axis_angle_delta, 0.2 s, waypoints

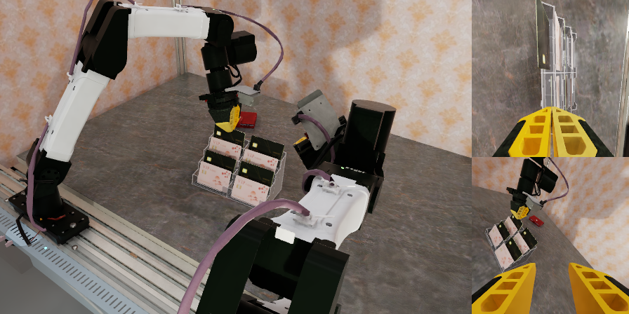R 277 -173 240, 70 68 -22, 68 -55 48, 40. L 368 85 128, -18 -38 -91, -97 -6 22, 0. Camera -310 -408 617, 68 47 -57, 58 -82 0

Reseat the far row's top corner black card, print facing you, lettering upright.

right position: 0.0 0.0 0.0; gripper: 4.0
left position: 0.1 0.1 0.2; rotation: 0.51 -0.86 0.00 0.4; gripper: 1.3
